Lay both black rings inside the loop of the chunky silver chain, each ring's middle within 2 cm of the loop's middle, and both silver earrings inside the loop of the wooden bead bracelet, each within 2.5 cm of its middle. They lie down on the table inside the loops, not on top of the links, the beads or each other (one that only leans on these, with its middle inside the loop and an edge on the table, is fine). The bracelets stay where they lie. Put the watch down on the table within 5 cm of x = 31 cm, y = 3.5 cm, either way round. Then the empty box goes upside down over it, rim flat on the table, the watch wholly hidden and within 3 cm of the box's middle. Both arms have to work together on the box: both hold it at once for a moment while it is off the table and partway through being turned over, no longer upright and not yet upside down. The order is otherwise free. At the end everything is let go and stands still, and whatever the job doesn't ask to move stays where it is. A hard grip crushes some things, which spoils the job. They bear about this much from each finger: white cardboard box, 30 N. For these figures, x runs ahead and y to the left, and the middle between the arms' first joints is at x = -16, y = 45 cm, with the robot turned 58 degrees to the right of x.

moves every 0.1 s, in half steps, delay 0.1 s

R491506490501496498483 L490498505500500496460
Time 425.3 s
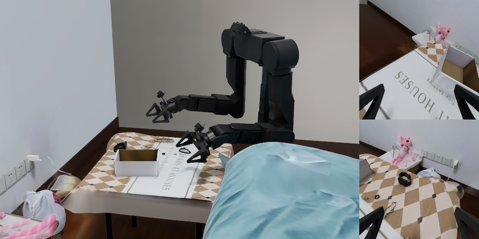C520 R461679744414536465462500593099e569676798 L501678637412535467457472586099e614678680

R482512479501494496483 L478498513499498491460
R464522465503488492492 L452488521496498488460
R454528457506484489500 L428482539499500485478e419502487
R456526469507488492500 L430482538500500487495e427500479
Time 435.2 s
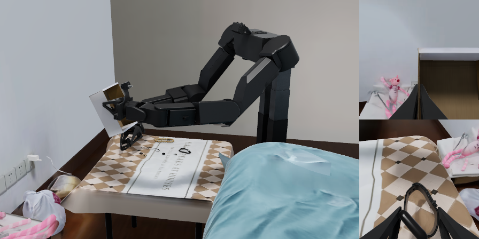C520 R437692696467556424408500540049e510657783 L426625637407494537537499593003e546630629

L501500496
hold
hold
R510502485
R522504470
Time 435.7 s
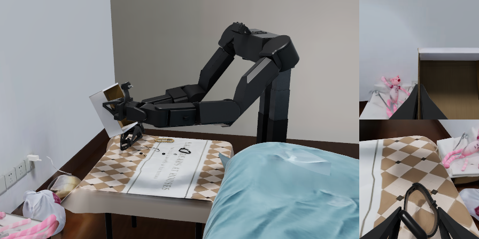C520 R437692696467556424408500540050e511657782 L426625636407494536536499593003e546630629

R540504444
R558506423
R565504411
R546500440
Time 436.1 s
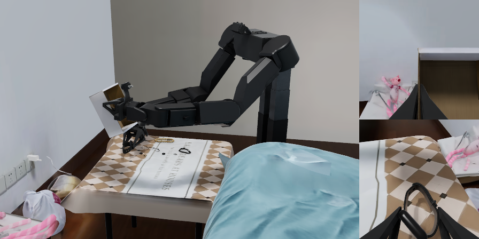C520 R442694689466557425409500542050e513659779 L426625636407494536536499593003e546630629

R538498448
R541500441
R558504423
R555502433
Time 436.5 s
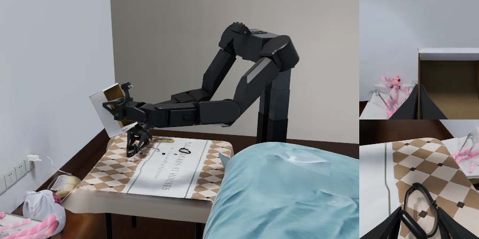C520 R448694680465557425409499542050e517661773 L426625636407494536536499593003e546630629

R548502441
R541500441
R552502428
R552500436
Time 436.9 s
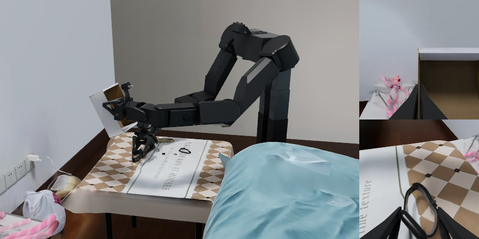C520 R455695670465556425409499542050e520663767 L426625636407494536536499593003e546630629

R538508437e495490466
R524514434e486480458
R525516432504496500500
R515506431
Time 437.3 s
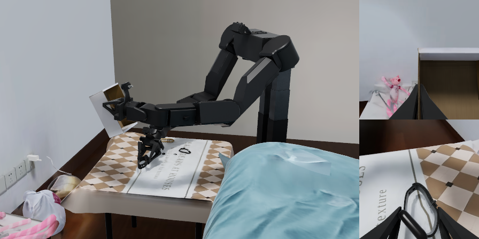C520 R461698660466557425409500541050e520661760 L426625636407494536536499593003e546630629

R512506434
R507512447
R506514460e476468466
R509510471e479474477
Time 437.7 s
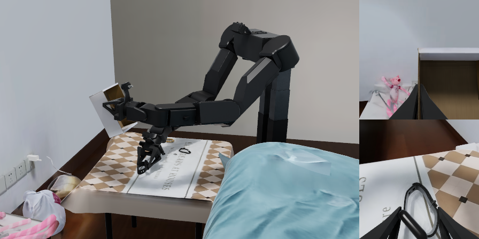C520 R461699650466556424409500542050e517657751 L426625636407494536536499593003e546630629

R506508477504496501500
R503508480
R507508475
R511504470
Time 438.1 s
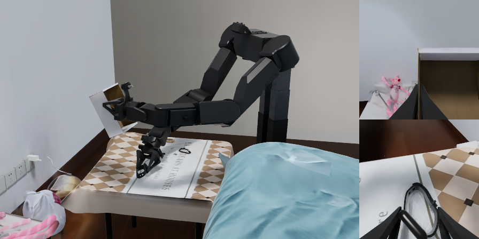C520 R460702648466557425409500542050e514653748 L426625636407494536536499593003e546630629

R508504473
R508500479
R508502484e488482487
R507502486e487482489
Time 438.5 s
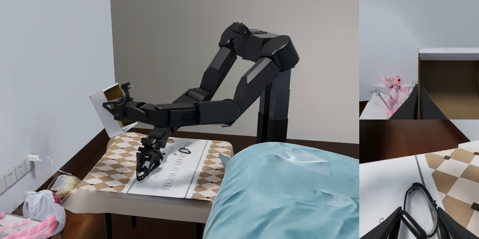C520 R461703645466556425409501542050e513651745 L426625636407494536536499593003e546630629

R503502491504494506500
R500498494
R503496492
R503496492
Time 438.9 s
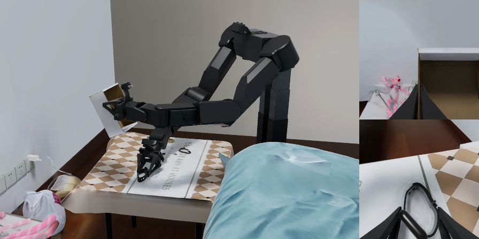C520 R461704644467557425409501541050e512649744 L426625636407494536536499593003e546630629

R503496492
R503496492
R501496496
R501498496
R501496496
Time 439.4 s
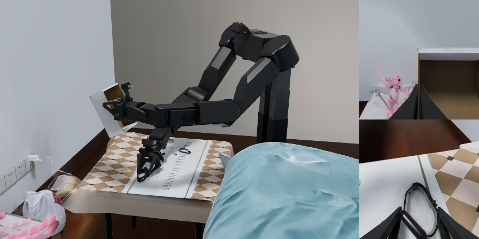C520 R461704644466557425409500541050e512649744 L426625636407494536536499593003e546630629

R501496496
R501496496
R501498496
R501498496
R501498496
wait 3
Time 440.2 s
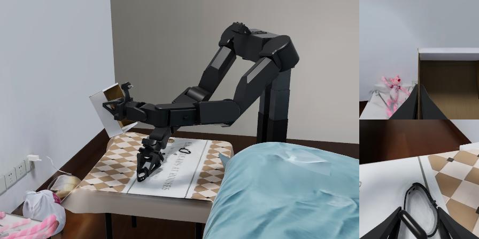C520 R461703644466557425409500540050e512649744 L426625636407494536536499593003e546630629

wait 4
R500500500500500500525
R500500500500500500525
R502500501500500500516
hold
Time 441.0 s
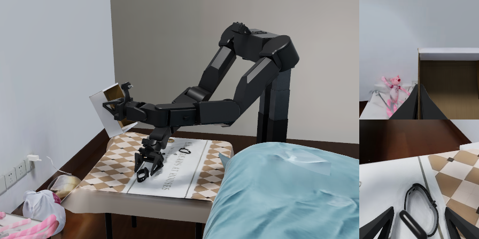C520 R461703644466557425409500540072e512649744 L426625636407494536536499593003e546630629

hold
hold
hold
R505494510500500500527
R509486521500500500527
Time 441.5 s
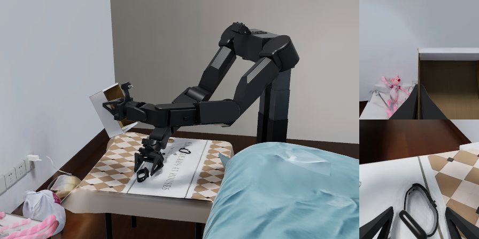C520 R461703643466557425409499540079e512650745 L426625636407494536536499593003e546630629

R514470542496500499514
R511464568
R489442581482506497500
R475422578467506496500
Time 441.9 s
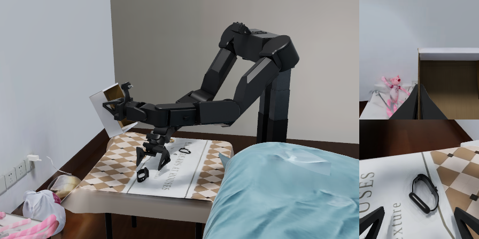C520 R466698651469557424408501539098e515657755 L426625636407494536536499593003e546630629

R456412580463508495500e498516593
R449412581460510492500e495508583
R450406560464508493500
R452400538464508489500
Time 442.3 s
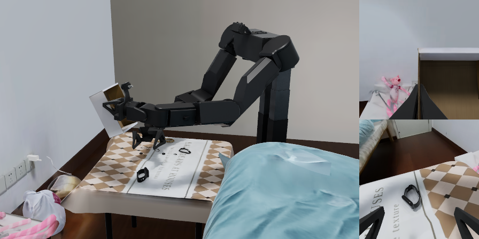C520 R459681664468538413410518541098e516661771 L426625636407494536536499593003e546630629

R454388521461508490500
R449384517462510492500
R446376514462508492500
R448376513460508492500
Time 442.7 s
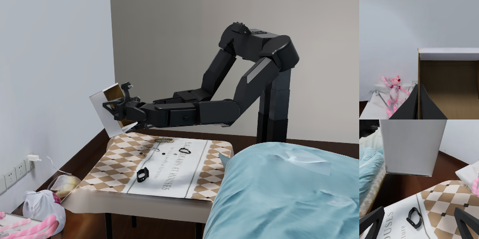C520 R451661669466517408415536538098e515660773 L426625636407494536536499593003e546630629

R460386500470506495500
R473400488480502497500
R483424483488502498500
R486444486494502500500
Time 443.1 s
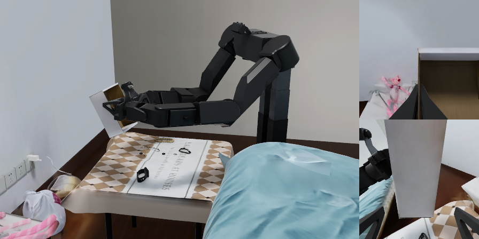C520 R444642668463503407418546534098e512658769 L426625636407494536536499593003e546630629

R496474494
R495486502
R494492504
R494492504
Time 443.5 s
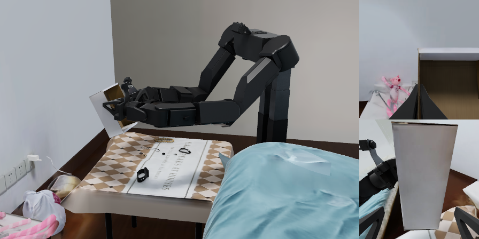C520 R443638666463502407418546533098e511656767 L426625636407494536536499593003e546630629

R494492504
R494492504
R497494503
R497496501
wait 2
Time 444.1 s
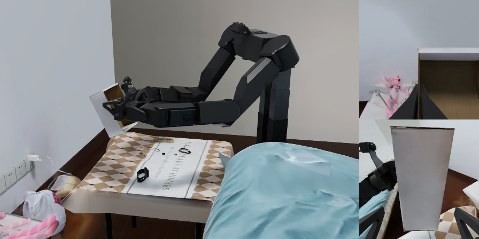C520 R443637666463501407418546533098e511656767 L426625636407494536536499593003e546630629

hold
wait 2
R495498496
R490494492
R484492481500502500500
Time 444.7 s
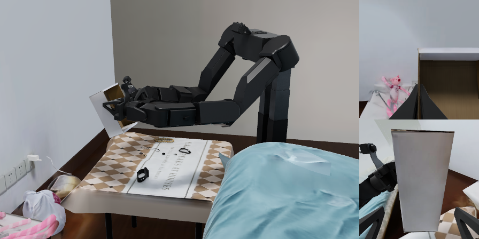C520 R442636666463501407418546533098e510656766 L426625636407494536536499593003e546630629

R483496477
R488502476
R490508481
R494512483e483484500
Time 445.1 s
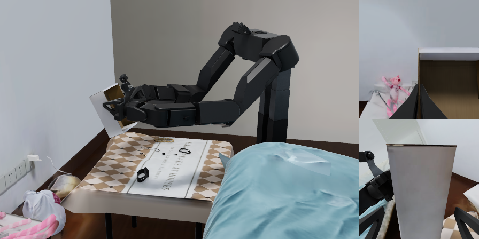C520 R439633663462499408418547533098e507652763 L426625636407494536536499593003e546630629

R496512482e483484500
R500512483
R494512493
R496514492
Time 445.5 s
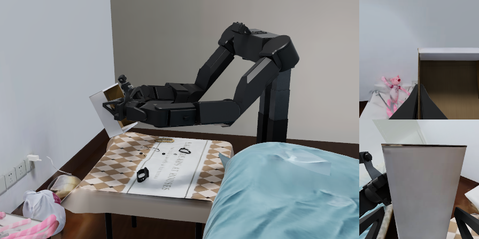C520 R438633660462499408418547533098e505650762 L426625636407494536536499593003e546630629

R497512490
R498510493504500501495
R502508494502500501495e492494505
R505510493502500501492e493494506
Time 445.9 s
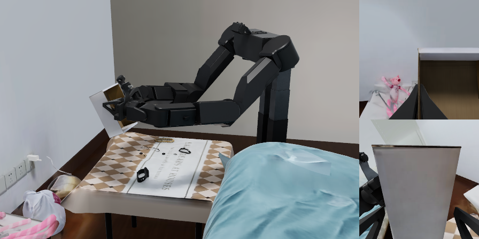C520 R437634659461499408419547534095e504649762 L426625636407494536536499593003e546630629

R503510497506498502492
R497508503504500501492
R496508505504500501492
R496512505504500500492
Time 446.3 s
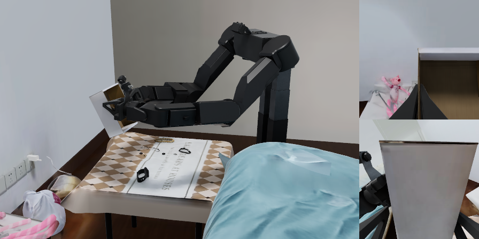C520 R438633657462499407418547533083e504648761 L426625636407494536536500593003e546630629

R499508504502502501492
R500502500500500500492
R503502499500500500492
R502502501500500500492
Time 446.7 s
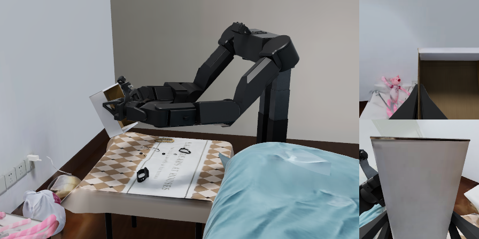C520 R438634658462500408418547534072e504648762 L426625636407494536536500593003e546630629

R503500499500500500492
R502502501500500500495
R503502499500498500506
hold
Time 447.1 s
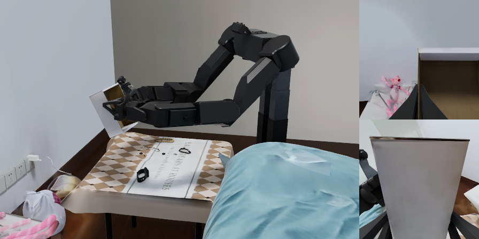C520 R438634658462500408418547534071e503648762 L426625636407494536536500593003e546630629

hold
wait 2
L500500500500500500528
L500500500500500500528
L500500500500500500516
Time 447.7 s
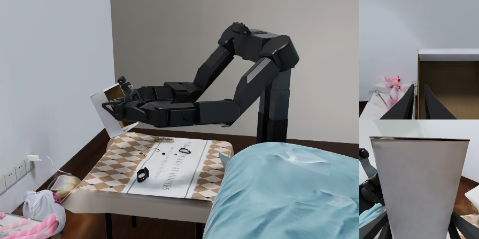C520 R438635658462500407418546533071e503648762 L426625636407494537537500593021e546630629

hold
hold
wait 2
L515492495
L528484489
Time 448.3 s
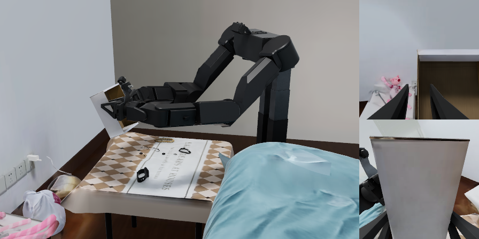C520 R438635658462500407418546533071e503648762 L427625636407495537537500593029e547630629

R503502499502500505500 L546472474
R505506498505498508500 L555478461502496501500
R505506498505498508500 L548482462
R507512498508498514500 L533486457500492504500
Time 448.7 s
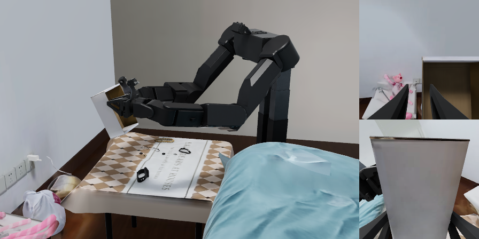C520 R439635657463501407417544534071e503648763 L434621630407496535535500593029e553634626

R510514497512496519500 L522490442501488503500
R512518496514494520500e480484518 L523496427500486500500
R505508498508496514500e482484515 L518502447500490500500
R505506498509494516500 L515506448503490499500
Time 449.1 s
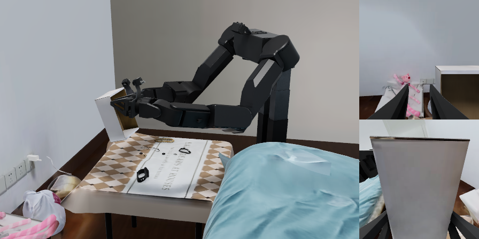C520 R441639657465503406411532534071e502647765 L439618619404495529529501596029e557634622

R508506495509494521500 L513506441503488499500
R511512493511494521500 L515508425503486499500
R506508496508496514500 L514508435503488499500
R508512495512496519500 L509504446501490498500
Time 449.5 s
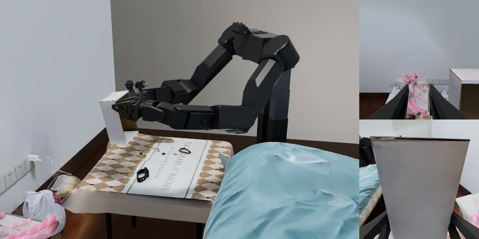C520 R443641656468504405407519532071e500645766 L441618609403494522522500598029e560633619

R513516494516494532500 L507500453501492498500
R520518492518490532500 L506502468501494498500
R520520492520490533500 L506504477
R519516490517490534500 L502508494
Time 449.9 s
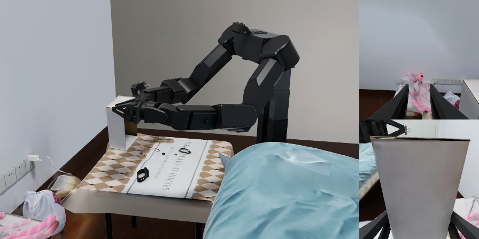C520 R446646655471510405404496529071e498643767 L442617602402495518518500598029e561630617

R521516491517490534500 L499508497
R521516489518490532500 L501508498
R523514489518490532500 L501508498
R521512489517490534500 L501506498
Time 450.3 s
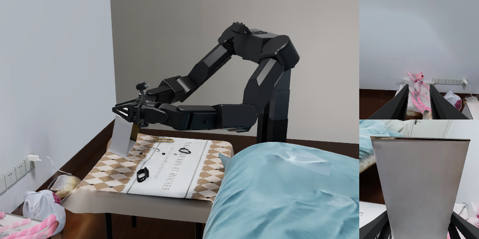C520 R449652653474517405407470520071e496640768 L442617601402495517517500599029e561630617

R523510489515488535500 L500506500
R523512489517488534500 L500506500
R523514489517490534500
R523512489515490533500
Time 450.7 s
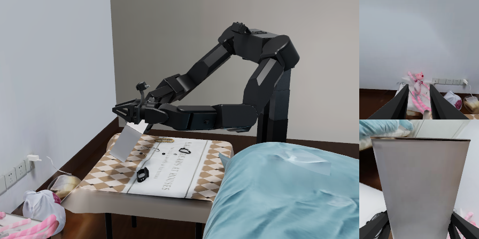C520 R453657651476523406416446508071e494637768 L442617601402495517517500599029e561630617

R526514488516488532500
R523514489517488534500
R521512489517488534500
R524512488517488534500
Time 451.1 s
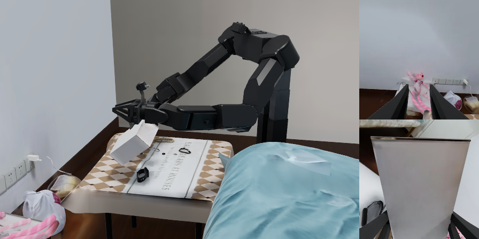C520 R457663650476530408431428495071e493635767 L442617601402495517517500599029e561630617

R524514488515490533500e497494490
R526514486515490533500e500496489
R532516484516488532500
R533522485516486532500
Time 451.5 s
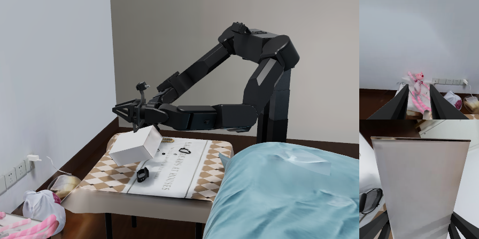C520 R460668649473536411451415480071e492633765 L442617601402495517517500599029e561630617

R528518483515488533500
R521532482516488532500
R522542480515486529500
R514534486510492519500
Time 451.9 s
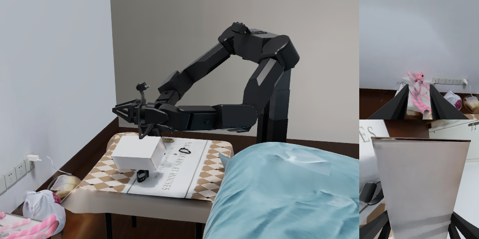C520 R463675648470541414474409466071e492632763 L442618601402495517517500599029e561630617

R505532493507496511500
R502530494505498510500
R509536493506498507500
R514530490502496505500
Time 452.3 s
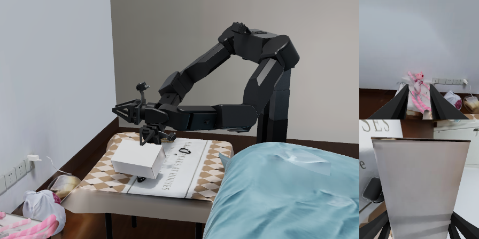C520 R462681648468542415484409461071e492632760 L442618601402495517517500599029e561630617

R514528490
R512526492
R511522493
R512518492
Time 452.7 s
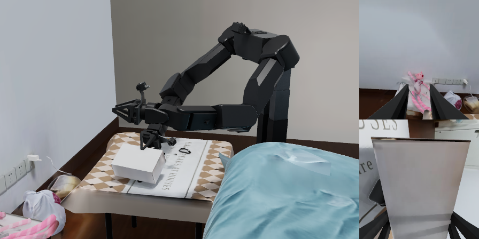C520 R462685648468542415486409461071e494634758 L442618601402495517517500599029e561630617

R514516492
R514514492
R514514490
R512510490
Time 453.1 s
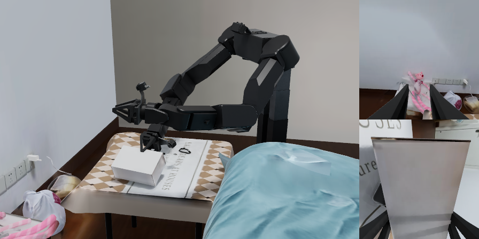C520 R462688648468542415486409461071e494635757 L442618601402495517517500599029e561630617

R514506490
R514502490
R514502492
R514502492
R514502490
R514500492
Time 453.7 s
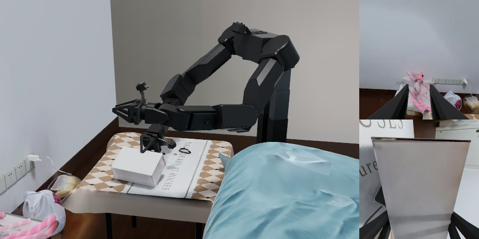C520 R462688648468542415486409460071e495635757 L442618601402495517517500599029e561630617

R508500495
hold
hold
hold
R502504501500500500529
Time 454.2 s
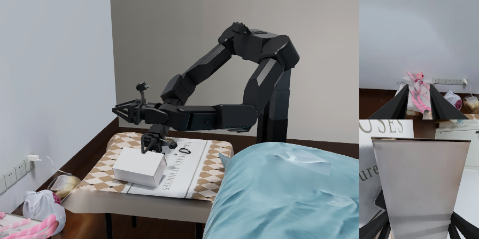C520 R463689647468542415486409460071e495635756 L442618601402495517517500599029e561630617

R502506501500500500529
R502514501503500499518
R501518503
R500520504
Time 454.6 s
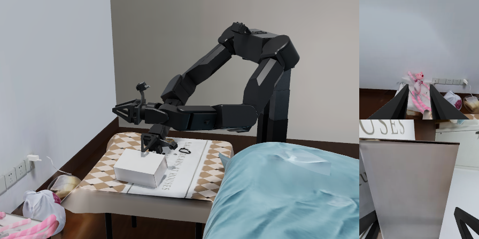C520 R464690647469542415486409460098e495636756 L442618601402495517517500599029e561630617

R500524506
R500522506
R499516504
R501506509
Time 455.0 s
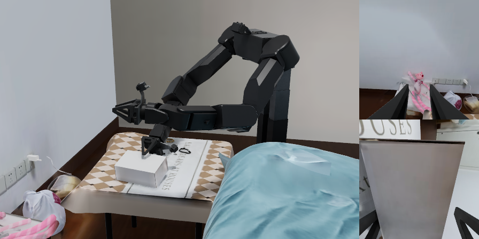C520 R464693648469543415486410460098e496637755 L442618601402495517517500599029e561630617

R503502514
R509502529
R510500542
R509488563
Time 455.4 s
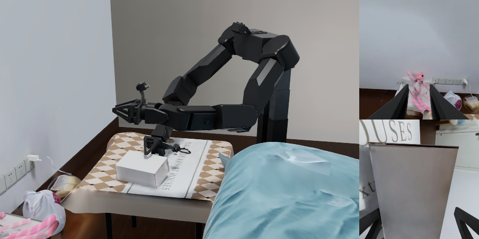C520 R467693649469542415486409460098e496638758 L442618601402495517517500599029e561630617

R515470569
R522452566499500497495
R523450564500502494495
R508468552509508486492
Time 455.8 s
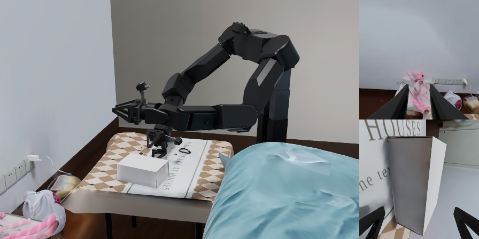C520 R469689663468545417484411457095e493637772 L442618601402495517517500599029e561630617

R488486545518514481492
R473490537520518482492
R463486537520520482492
R461490541521520482492
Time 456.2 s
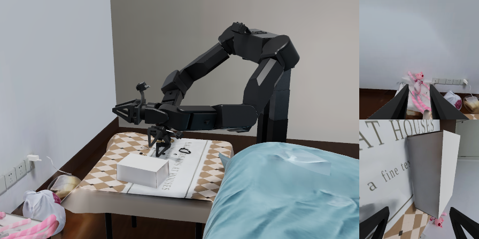C520 R470691672468563429466422447083e491635778 L442618601402495517517500599029e561630617

R461494543523522483492
R461496543522522480492
R457498542522522480492
R457500542524524481492
